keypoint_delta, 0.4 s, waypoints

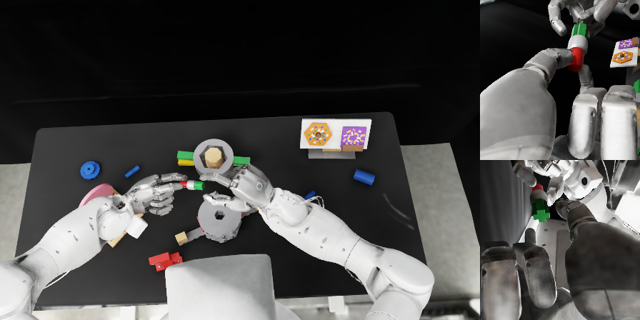R -100 999 377, -95 26 20, 9 78 -61, 40, tips -58 -67 200, -55 -118 199, -30 -76 98, -10 -80 91, 9 -86 81. L -164 1016 390, 95 -32 -2, 28 78 55, 14, tips -42 84 189, -43 108 191, -25 80 97, -5 82 92, 13 87 82. Camera 1240, -1 91 41, 100 2 0

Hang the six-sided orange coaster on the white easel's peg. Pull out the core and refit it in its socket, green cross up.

R485504503500504497499497502i500500500m500500500 L500500500496489492504511508t500500500i500499500
